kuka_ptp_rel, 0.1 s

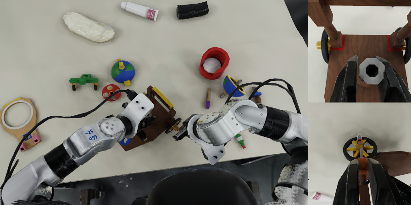R joints -79 -53 57 -21 -28 -51 74, 243 -50 105, 27 22 -94, -52 85 6, 11. L joints -66 67 -55 -21 -77 40 2, 298 32 87, 43 -63 -64, -83 -56 0, 20. Camera 94 49 686, 37 -5 -93, -13 -99 0

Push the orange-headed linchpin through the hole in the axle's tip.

R: PTP_REL {A1 0.39, A2 0.48, A3 0.23, A4 -0.07, A5 -1.35, A6 -0.15, A7 -0.20}
R: GRIP(0.0)
L: GRIP(0.0)
